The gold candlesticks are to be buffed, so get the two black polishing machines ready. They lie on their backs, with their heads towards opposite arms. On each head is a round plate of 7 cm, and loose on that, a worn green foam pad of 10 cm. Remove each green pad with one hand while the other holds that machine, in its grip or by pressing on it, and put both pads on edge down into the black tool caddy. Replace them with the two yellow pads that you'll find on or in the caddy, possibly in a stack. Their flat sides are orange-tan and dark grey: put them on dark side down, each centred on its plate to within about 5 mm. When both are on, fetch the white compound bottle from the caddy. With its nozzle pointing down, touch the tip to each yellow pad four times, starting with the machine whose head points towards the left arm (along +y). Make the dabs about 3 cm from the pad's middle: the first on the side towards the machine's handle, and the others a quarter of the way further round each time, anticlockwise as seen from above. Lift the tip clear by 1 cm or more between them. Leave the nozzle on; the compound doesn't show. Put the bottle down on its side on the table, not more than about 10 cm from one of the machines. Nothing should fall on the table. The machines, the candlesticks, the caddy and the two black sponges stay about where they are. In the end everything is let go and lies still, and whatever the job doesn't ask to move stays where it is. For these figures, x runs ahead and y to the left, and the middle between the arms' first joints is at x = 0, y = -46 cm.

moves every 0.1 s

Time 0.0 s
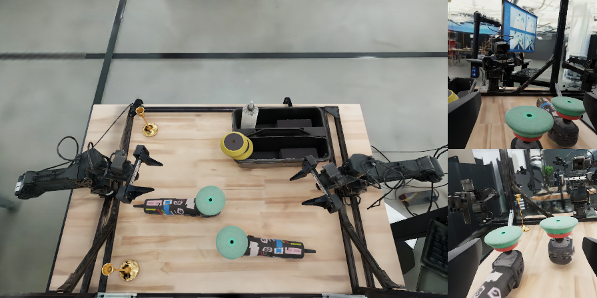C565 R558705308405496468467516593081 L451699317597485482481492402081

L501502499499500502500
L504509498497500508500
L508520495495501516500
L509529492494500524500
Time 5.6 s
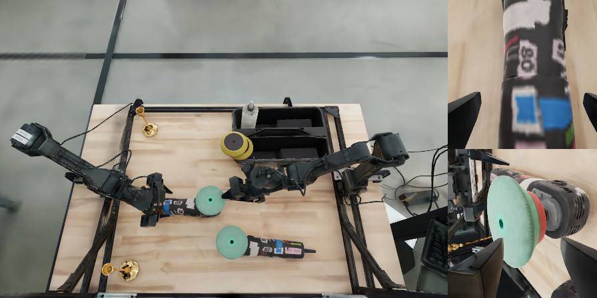C565 R503724308417554488554584508045 L452748307564576498499499400081

R491505498 L503509499500501500495
R488507498 L502507500500500500495
R492504499 L502504500
R494503499500500500494 L501502500500500500481
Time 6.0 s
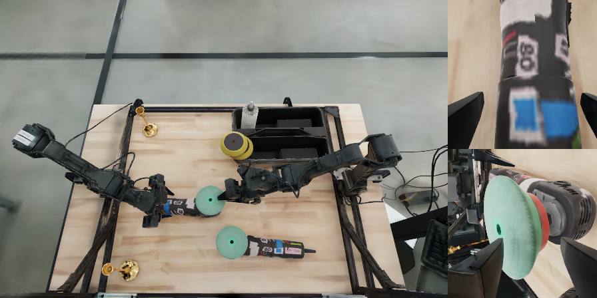C565 R500727307417554488554584508044 L453750307564576498498499400073

R494504499500500500494 L500501500500500500481
R495503499500500500475 L500500500500500500479
R498501499500500500477 L499500501500500500486
R500500500500500500470 L500500500500500500487
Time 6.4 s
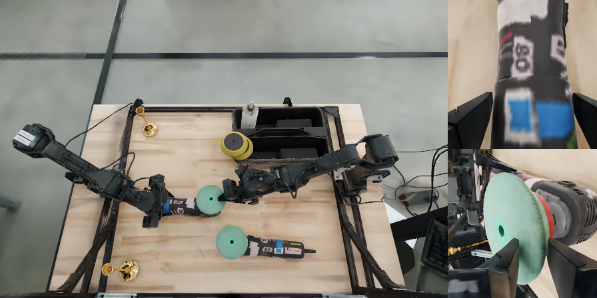C565 R498727307417554488553584508020 L453750306565576497498498400062

R500501500500500500480 L500500501500500500487
R501502500500500500481
R501501499500499500481
R500501500500500500481
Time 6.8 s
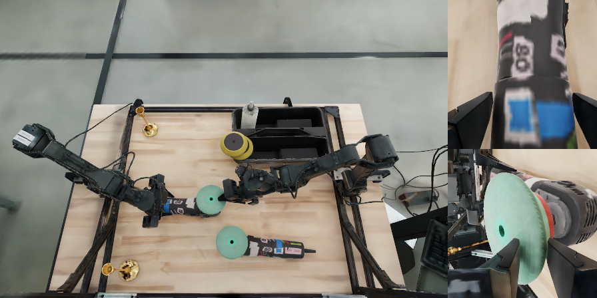C565 R498727307416553488553584508020 L453750306564576497498498400062

hold
hold
R501495500
R502490501
R502485501
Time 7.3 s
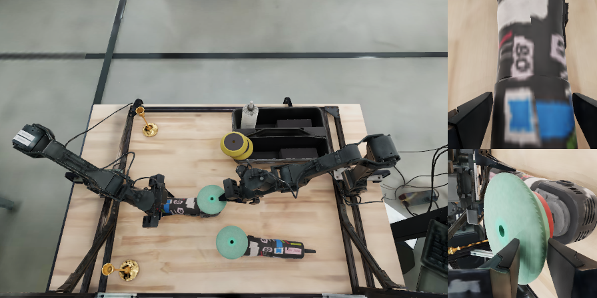C565 R499726307417554488554584508019 L453750306564576497498498400062

R502483501
R502483500
R502483500
R501487501
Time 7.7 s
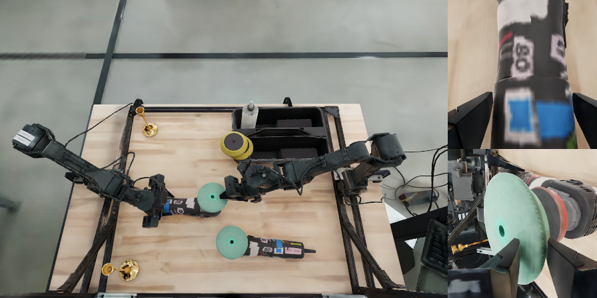C565 R500720307417554488554584508019 L453750306564576497498498400062

R503488502501499500490
R504487502502498499490
R504485503503498499490
R505484503503498499490
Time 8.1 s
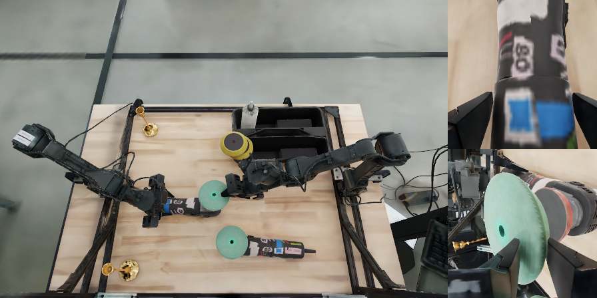C565 R502715308418556488555583512019 L453750306564576497498498400062

R507487505504497498490
R509490507506495496490
R510492509507495496490
R508492507507496497490
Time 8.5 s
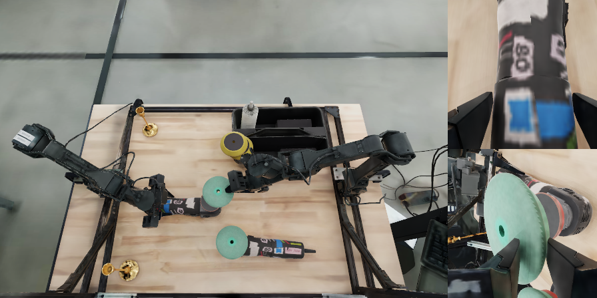C565 R505712311422562488559578521019 L453750306564576497498498400062

R509494508507496497490
R510494509507495496490
R511495509507494495490
R510495508507495496490
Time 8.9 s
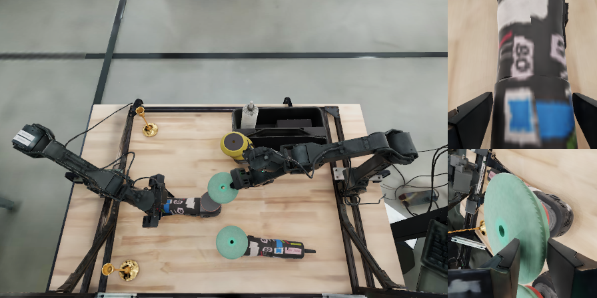C565 R509710314427568489561572533019 L453750306564576497498498400062

R510496509507495497490
R510496510507495496490
R511496511507495496490
R510496509507495496490
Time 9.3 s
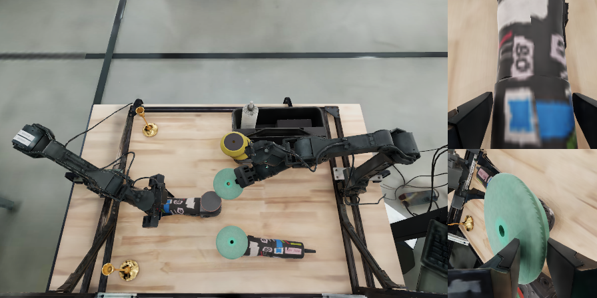C565 R514709318432573490563564544019 L453750306564576497498498400062

R510496509507496496490
R510496509507495496490
R511496510507495496490
R510497509507495497490
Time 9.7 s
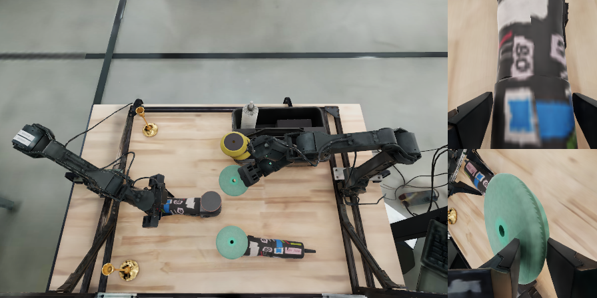C565 R518708322438578492563556554019 L453750306564576497498498400062

R510497509507496497490
R510497509507495496490
R511496511508495496490
R510497510507495496490
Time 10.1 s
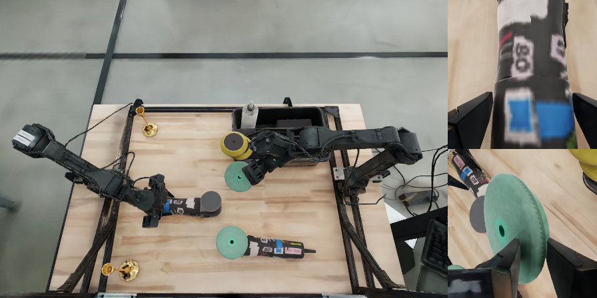C565 R522708325443582496561546564019 L453750306564576497498498400062

R510498510507495496490
R510497510507495496490
R511497511508495496490
R510497510508495496490
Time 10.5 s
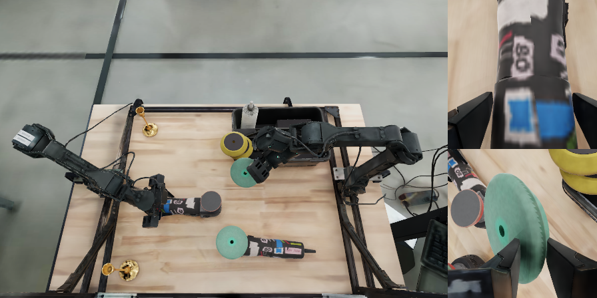C565 R527707329448586500559536572019 L453750306564576497498498400062

R510497509507495496490
R511498510507495496490
R511498511508495496490
R510498510508495496490
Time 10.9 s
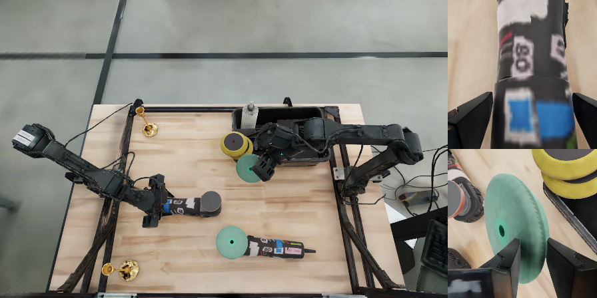C565 R531707333454588505555524580019 L453750306564576497498498400062

R509497510507495497490
R510497510507495496490
R511497511508495496490
R510497510507495496490
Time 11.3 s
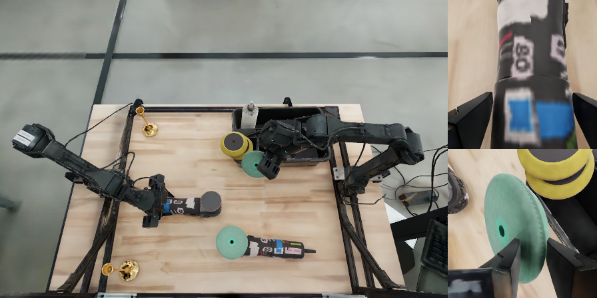C565 R535706337459590510550513586019 L453750306564576497498498400062

R510499510507495496490
R510498511507495496490
R510498511508495496490
R510498511508496496490
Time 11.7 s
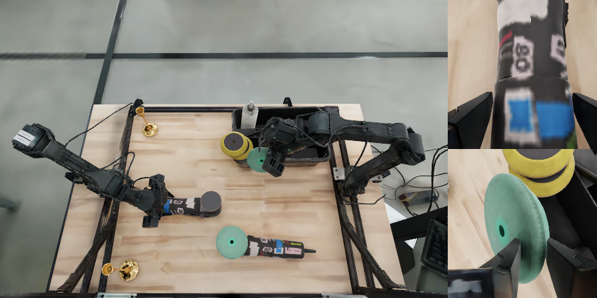C565 R539706341463592517544501590019 L453750306564576497498498400062

R510498511508496496490
R510499511507495496490
R511499512507494496490
R510499510507495496490
